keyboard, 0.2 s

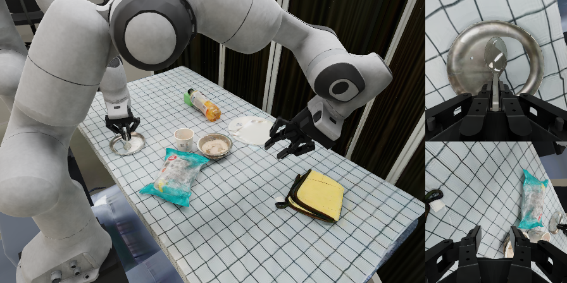R 183 505 605, -57 81 11, -80 -58 17, 40. L -339 662 875, -4 99 12, -97 -1 -24, 8. Camera 696, 0 62 78, 100 0 0

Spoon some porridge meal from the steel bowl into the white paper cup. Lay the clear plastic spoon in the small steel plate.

L> x5
